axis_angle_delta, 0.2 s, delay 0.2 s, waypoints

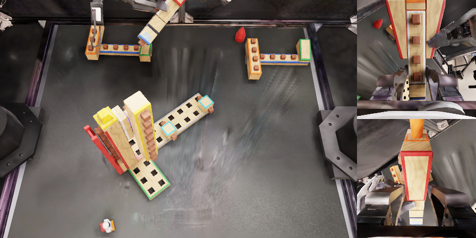R 273 -5 268, 40 40 -82, -37 -75 -55, 31. L 255 43 232, -24 -86 -44, -59 -23 77, 31. Camera -254 2 729, 41 0 -91, 1 -100 0

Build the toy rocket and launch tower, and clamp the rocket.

right position: -0.1 0.1 0.1; rotation: -0.92 0.35 -0.20 0.1; gripper: 5.4
left position: 0.1 0.1 -0.2; gripper: 0.0
